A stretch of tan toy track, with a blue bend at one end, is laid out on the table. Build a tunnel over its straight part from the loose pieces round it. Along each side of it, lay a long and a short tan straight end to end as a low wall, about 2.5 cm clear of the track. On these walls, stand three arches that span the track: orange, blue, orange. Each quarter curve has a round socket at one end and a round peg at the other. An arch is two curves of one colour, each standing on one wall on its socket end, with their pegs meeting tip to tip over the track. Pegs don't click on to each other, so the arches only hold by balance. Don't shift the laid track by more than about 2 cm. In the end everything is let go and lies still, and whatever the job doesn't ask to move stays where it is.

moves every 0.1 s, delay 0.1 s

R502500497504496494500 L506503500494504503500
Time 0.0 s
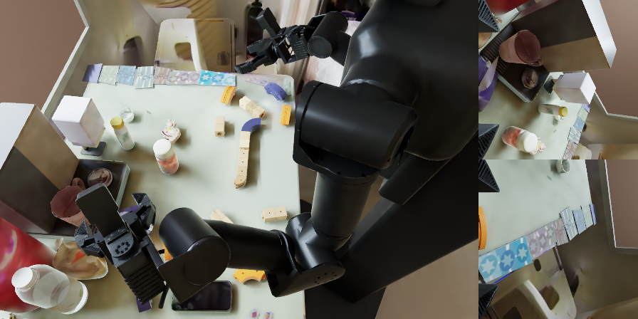C558 R498700478427559534542500591103e617659417 L428665322451558565581503559103e536660298

R503500495507491489500 L511507500487509505500
R503496491512483483500e505491555 L521513499478516507500e523487457
R505497488515478477500e499485571 L526516499472522509500e527479443
R505495487517472474500 L534522496468527509500
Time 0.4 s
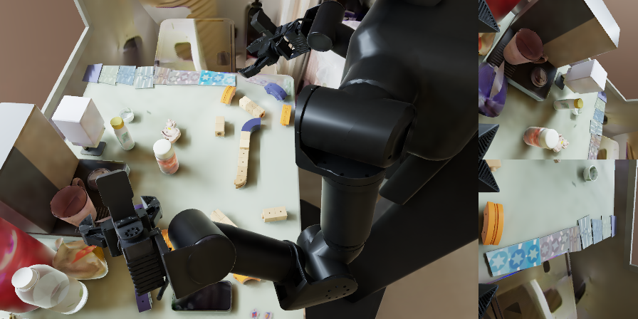C558 R502702475437572530520478596103e617654433 L435668323456569558589526537103e541656288

R503494484516469473500 L536523497468530508500
R505493488515466474500 L536523497469533506500e507465448
R504492489513464475500 L536521498470535504500e497461448
R507493493512464476500 L535521496471536502500
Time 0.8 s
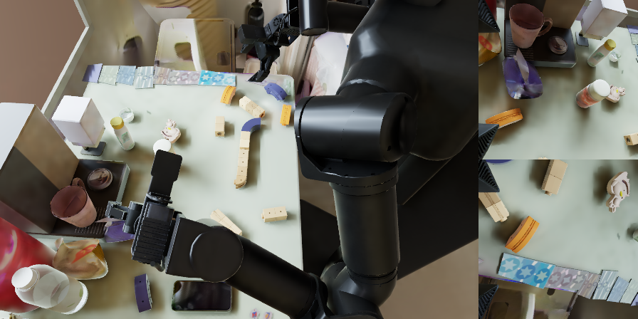C558 R505701466457589517463465586103e607638464 L448676322470587540589541478103e544644269

R506494493510463477500 L535521497472537501500
R506494495507462478500 L534520497475538499500
R507493496505462479500 L534519498477540496500e461457470
R507494498502464482500 L531518497479538495500e453455475
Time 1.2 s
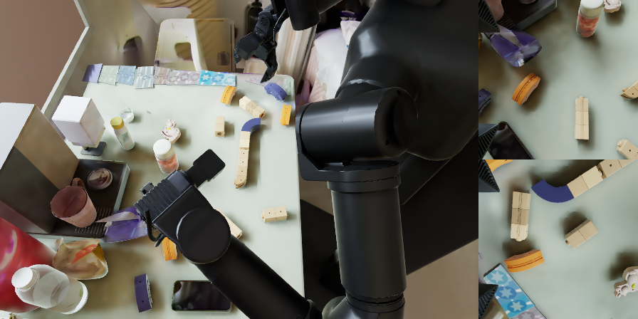C558 R509701459482598506414481547103e593616481 L462684322487597519560523424103e534630255

R506495497500466484500 L529517497481536494500
R505497500499475488500 L523514497486528494500
R502498499498482492500 L516510497490521495500
R501499500499491496500 L507504499495511497500e478481499
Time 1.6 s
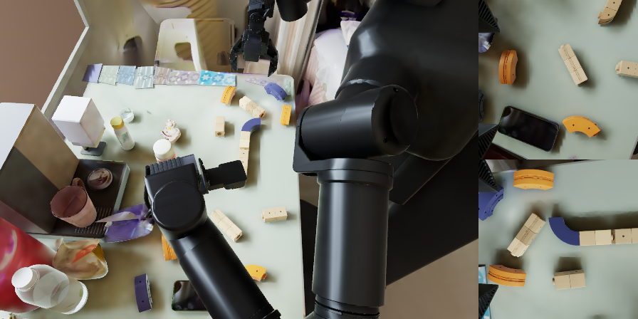C558 R512700457499600499400499510103e588606483 L472689321499600502524502403103e519617250

L500501499498503499500e489488499
L500501498
hold
hold
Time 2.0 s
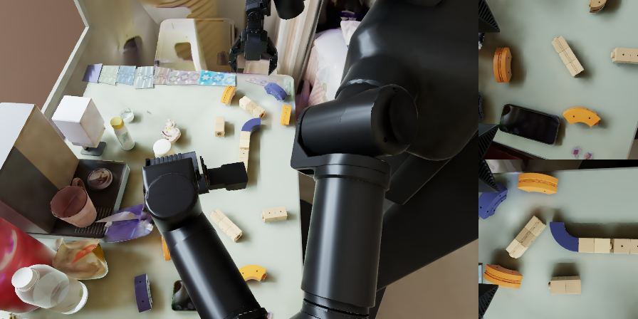C558 R511699457500600500400500508103e587606484 L472689321500600500522500402103e515614250

hold
R499506502500495500460 L508506504501500499460
R499511503500491500460 L515511508501501498460
R499523506500482500464 L530521514501502496463
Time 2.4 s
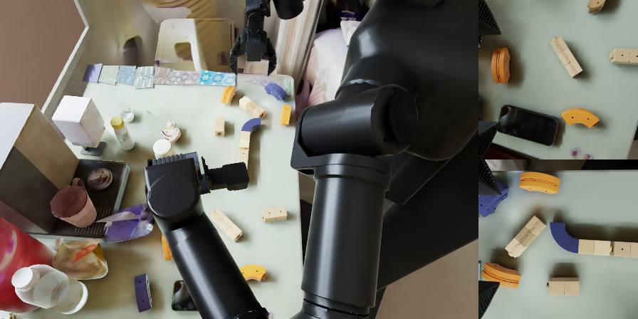C558 R511701458500600500400500501082e586606483 L475692323501600501521500402084e515614250

R498533508500473500480 L539527520501502494477
R500543511501467499494 L547532525501502493493e485502506
R499548512501464499500 L549534527501503494500e486510510
R500546511500467499500 L552535526501504493500
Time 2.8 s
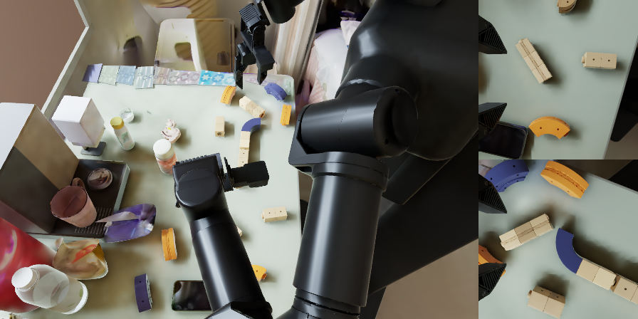C558 R509717461499600500411499454062e581609481 L493705331510600501519499402061e514619253

R500542511500472499500 L550534530502503493500
R500531507500482499500 L548535532502502493500
R501522504500490499500 L550535533503501492500
R501511501500495499500 L544533529503501493500
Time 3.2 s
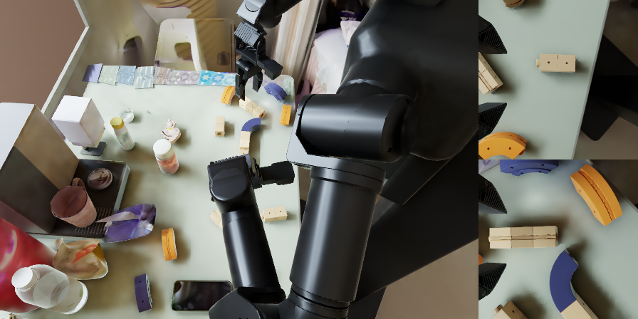C558 R509730464500600500429500429062e572612477 L513720342520598502516499401061e518631260

R501504500 L539531525502501494500
L525524518502501496500
L515517512
L504508505
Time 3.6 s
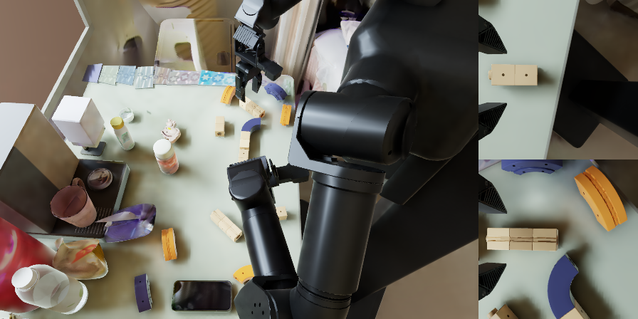C558 R509731464500600500430500429062e570613476 L525731348525597504514500401061e524641266

L502502503
L499500503
L499500503
L499500502
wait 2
L501506502
L503513502
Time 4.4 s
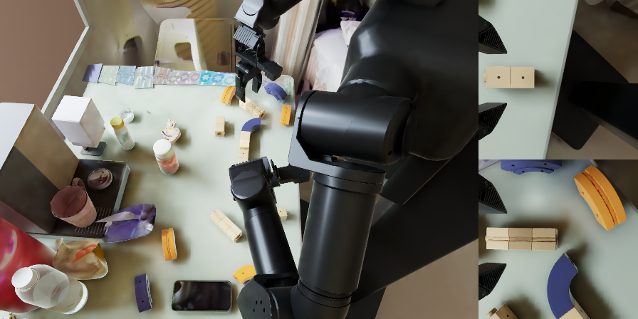C558 R509731464501600500430500429062e570613476 L525732349525597504514500401061e525642267

L506521501
L507526501
L507521501
L505514501
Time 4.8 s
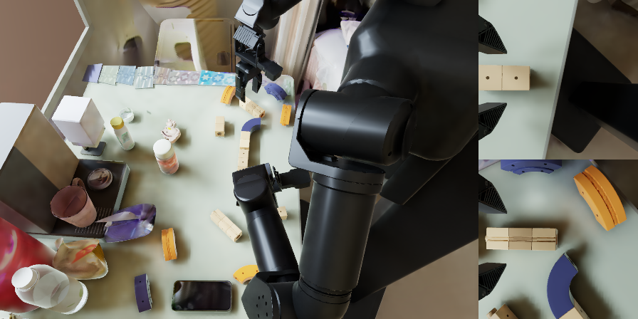C558 R509731464501600500430500429062e570613476 L528741349525597504514500401061e526644269

L502507501500500500487
L501504500500500500487
L500501501500500500464
L500500500500500500471
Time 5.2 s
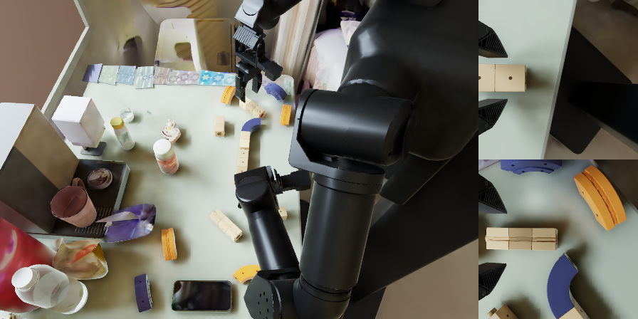C558 R509731464501600500430500429062e570613476 L528743349525597504514500401044e527645270

L500500500500500500480
L500500500500500500491
L500500500500500500491
L500500500500500500491
L500492500
L500485500
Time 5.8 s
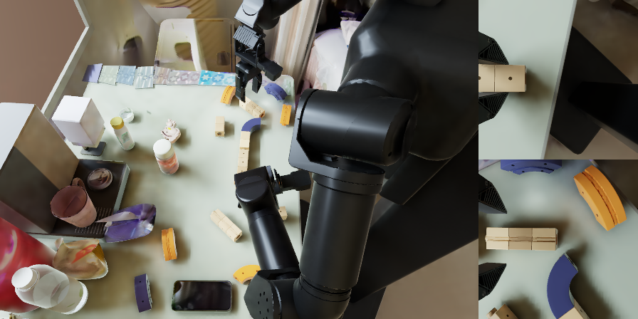C558 R509731464501600500430500429062e570613476 L528741350525597504514501401033e527645270

L496470505499496500490
L492459510499492501490
L480468531500482502490
L471482545499473503490
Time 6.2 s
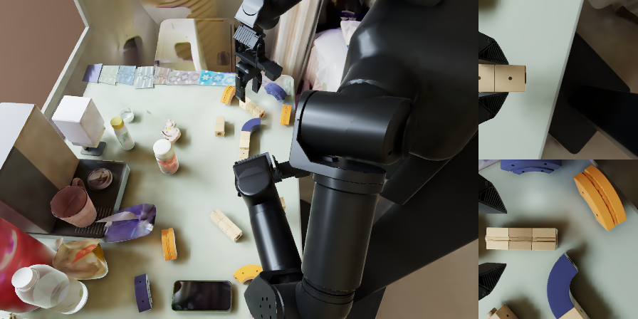C558 R509731464501600500430500429062e570613476 L523730354523597505528498404033e529647273

L466490557500469503490
L466493560502469502490
L465496560502469501490
L465497559502468500490
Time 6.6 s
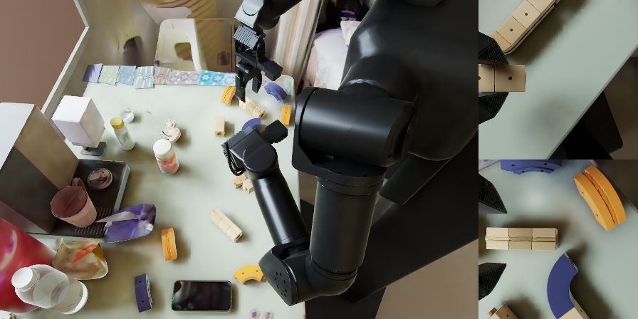C558 R509731464501600500430500429062e570613476 L507727378514598513572499431033e536658294

L465497560503468500490
L466497560504469500490e491509562
L465498560504469499490e484503561
L462497558504470499490
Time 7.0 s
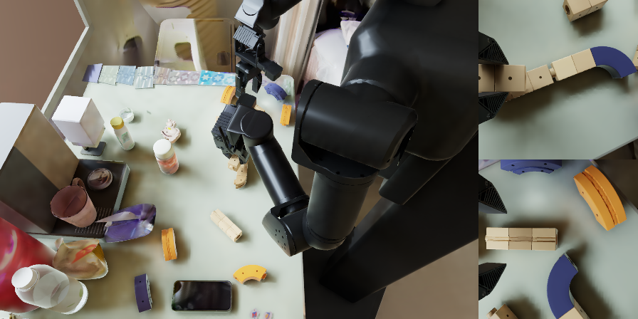C558 R509731464501600500430500429062e570613476 L494728397507598520594500466033e536662315

L475510548504476499490
L489524535504483499490
L499526514501492499490
L502518503e489499501
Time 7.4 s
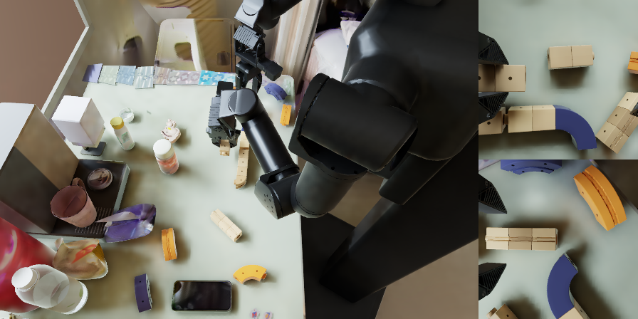C558 R509731464501600500430500429062e570613476 L488736411502596526600500491033e532661329

L503509500e493500498
L498503498
L498500499
hold
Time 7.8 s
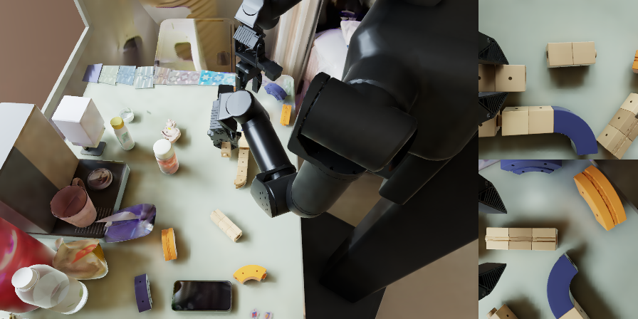C558 R509731464501600500430500429062e570613476 L489738412503596526600500491033e530661329

hold
L500502499
L500504498
R500505500 L502508497
R500510499 L503511496501500500490e491500490
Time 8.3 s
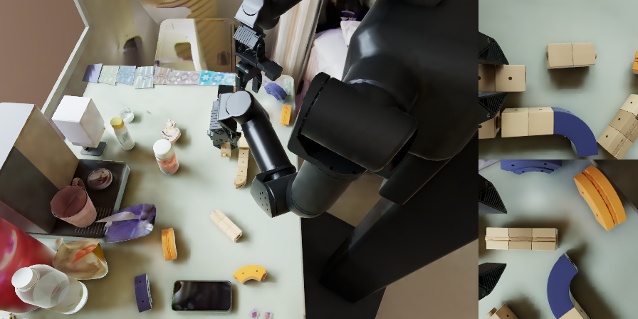C558 R509732464500600500430500429062e569614475 L488739412502596527600501491033e529661329

R501517500 L504512497e488500489
R501520500 L497508496
R502520500 L497505499
R502518500 L500505499
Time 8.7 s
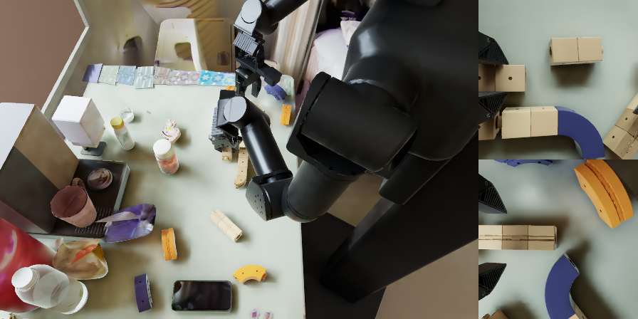C558 R509739464500600500430500429062e567617472 L490743411502596527600501491033e527661326

R502514501 L500502499e488498496
R501510501 Le485498495
R501506500 L498501497499501500514
R501503500 L497501498500500500507
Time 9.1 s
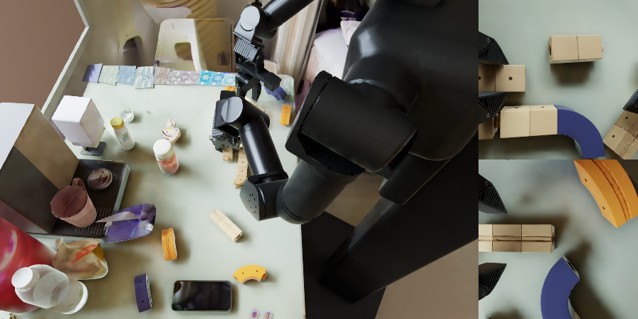C558 R509743464501600500430500429062e566620470 L490743411502596528600500491034e524660325

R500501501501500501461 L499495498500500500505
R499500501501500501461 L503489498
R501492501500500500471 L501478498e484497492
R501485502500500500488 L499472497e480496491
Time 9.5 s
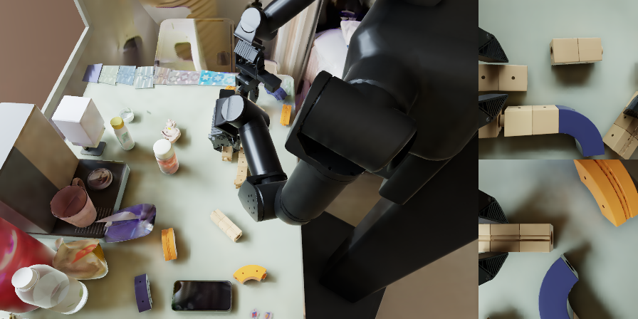C558 R510743463501600500430500428033e567619471 L491739410504596527600499492040e521660322

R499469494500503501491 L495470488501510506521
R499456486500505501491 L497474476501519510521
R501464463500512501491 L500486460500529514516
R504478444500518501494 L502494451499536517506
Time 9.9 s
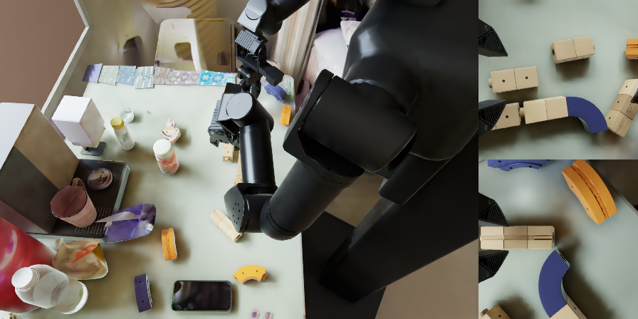C558 R510729455500600502420502439025e574617475 L489727401496595530590516461060e512655305

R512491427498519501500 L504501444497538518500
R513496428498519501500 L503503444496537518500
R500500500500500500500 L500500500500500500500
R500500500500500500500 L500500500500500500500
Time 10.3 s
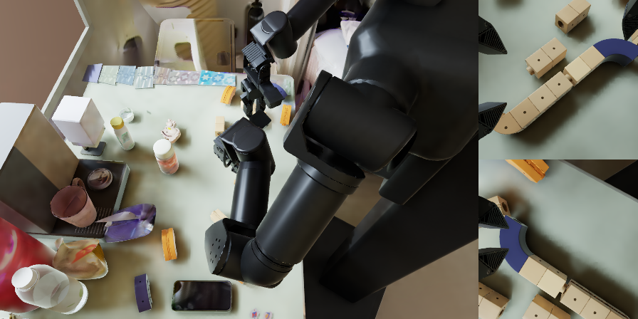C558 R514728436501600499414500448024e578621475 L489728387490596528574526437061e505648288

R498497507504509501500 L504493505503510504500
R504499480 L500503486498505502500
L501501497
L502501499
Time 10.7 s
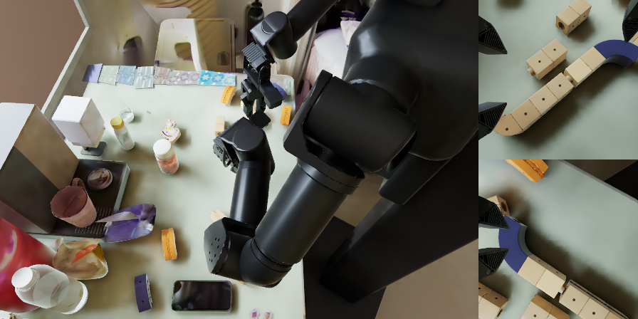C558 R513727438500600502411501455024e578621475 L490726389489594531567530432061e505648288

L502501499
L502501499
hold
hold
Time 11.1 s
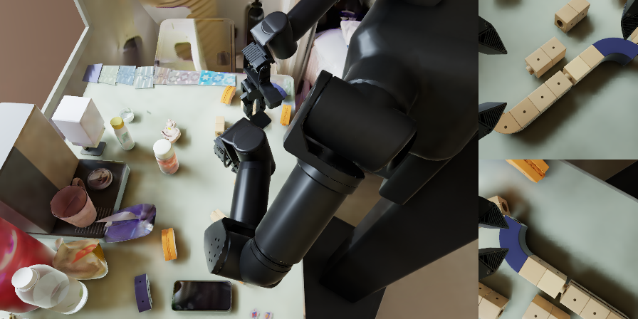C558 R513727438500600502410501455024e578621475 L490727389490594531567530432061e505648288

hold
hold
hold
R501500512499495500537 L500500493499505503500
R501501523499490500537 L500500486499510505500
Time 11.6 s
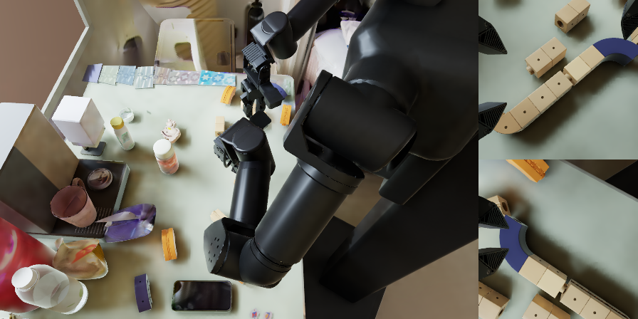C558 R513727438500600501412500452033e578620476 L490726388489594531565531430061e504646286

R501504544500486499528 L501502472497520510500
R501506553500481499511 L501502461496527514500
R500507548501486500500 L502504451494532517500
R500509532501492500500 L500504447492535519500
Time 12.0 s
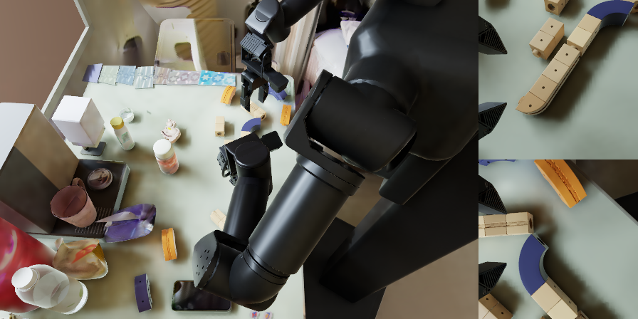C558 R514729455500600500425500433061e578616477 L491726376483593533528537411061e499636276

R501506513500496499500 L502504444490536518500
R501502504 L501503445490536519500
L500504446490535519500
L503506445489534518500
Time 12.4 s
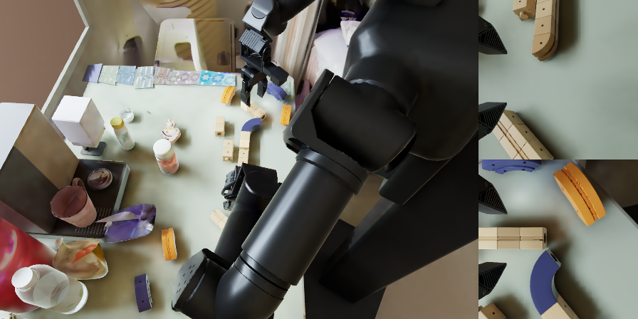C558 R514731458500600500428500431061e576615477 L492728355474591533468525408061e496621265

L502506451489530516500
L503507455490527514500
L503508469493518510500
L504511477494510505500
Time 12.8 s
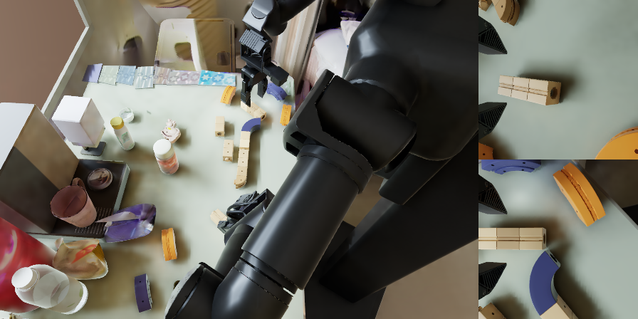C558 R514731458501600500428501431061e576615477 L492730339467588533432502427061e496612260

L503507490497505502500
L502503495
L501502497
L501502497
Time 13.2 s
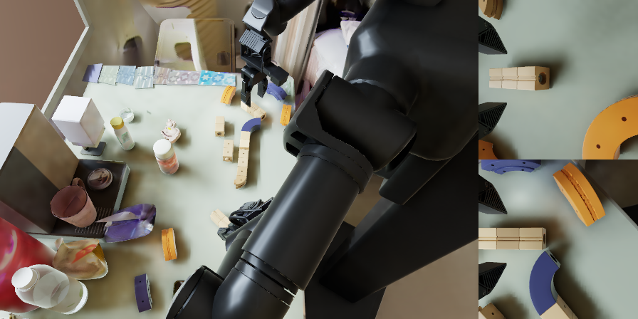C558 R514731458501600500428501431061e576615477 L492731337467588533430500429061e496611259

L501502498
L501501498
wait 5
R497503503
R494505506
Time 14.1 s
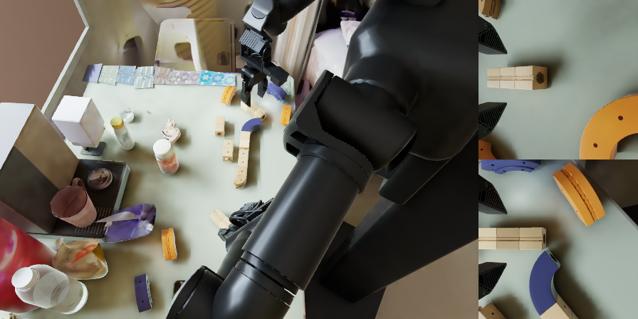C558 R513731459501600500428500431061e575616477 L493731337467589533429500429061e496611259

R492513509
R492521510
R497523506
R501522502
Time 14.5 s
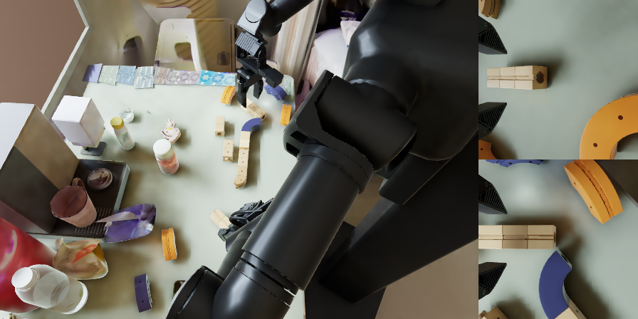C558 R510738462500600500428500431061e571618474 L493731337467589533430500429061e496611259

R502517499
R503513499
R502507500500499500488
R502504500500499500488
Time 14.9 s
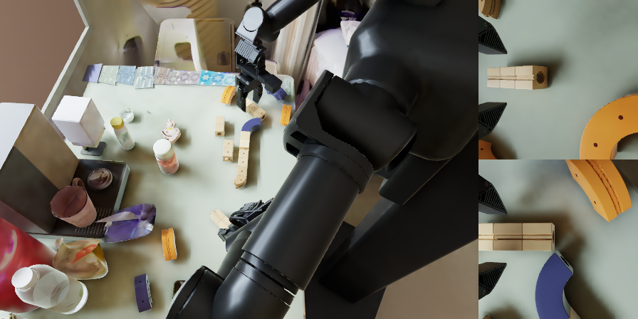C558 R510743462500600500428500430058e569621471 L493731337467589533430500429061e496611259

R501502501500500500465
R501501500500500500471
R501501500500500500480
R501501500500500500491
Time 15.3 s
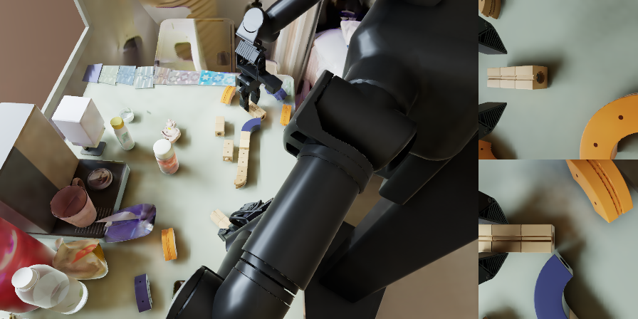C558 R510743462500600500428500430033e569621471 L493731337467589533430500429061e496611259

R501501500500500500491
R501501500500500500491
R501493500
R501486500
R498469495500502500490
R498456489500505501490
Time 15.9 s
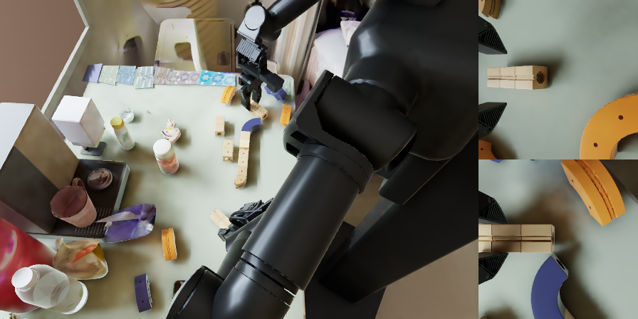C558 R512738461502600500428501431033e572620473 L493731337467589533430500429061e496611259

R500464465500511502490
R504477446500517501490
R509489429498519500490
R510495430498520500490
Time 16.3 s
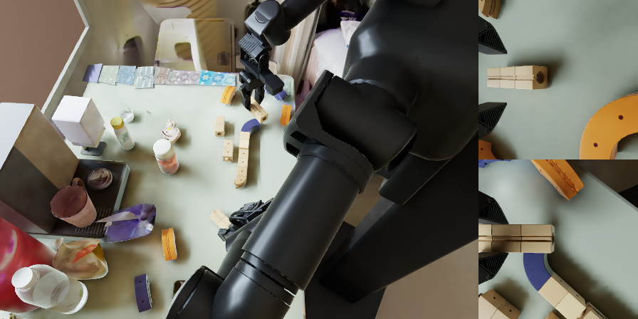C558 R513727444500600502413501450033e578621475 L493731337467589533430500429061e496611259

R511498427498519500490
R511499426498519500490
R511500426498519500490
R512500427498519500490
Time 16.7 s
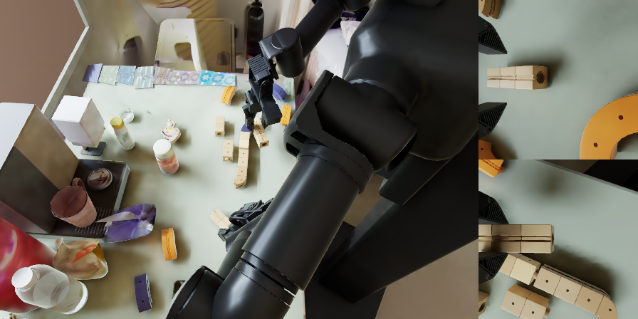C558 R516727417500600502402500479033e577633466 L493731337467589533430500429061e496611259

R513502427498519500490
R513504427498519499490
R506518444498514499490
R498531462499509499490
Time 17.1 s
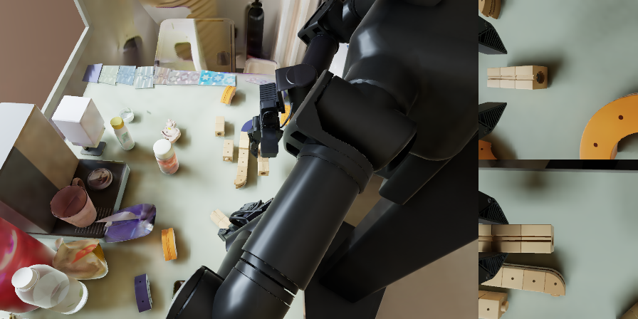C558 R519729390499600500400499504033e571645449 L493731337467589533430500429061e496611259

R496529485500506498490
R495519494
R495509501e505505494
R498503500e504503496
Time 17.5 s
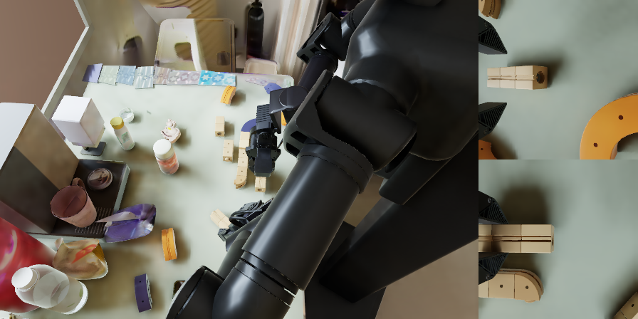C558 R518738387501600500400501509033e571650440 L493731337467589533430500429061e496611259

hold
hold
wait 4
R499502501 L498506502
R498505501 L496512505
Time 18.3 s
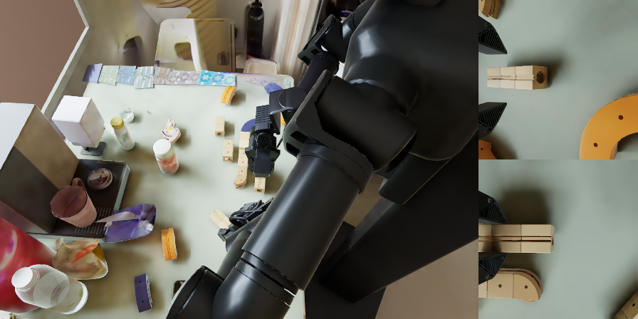C558 R518739387501600500400501509033e572650439 L492732336467589532430500429061e496613260

R498508500 L494520510
R499510500 L492524513
R500509500 L492519512
R500507500 L494513510
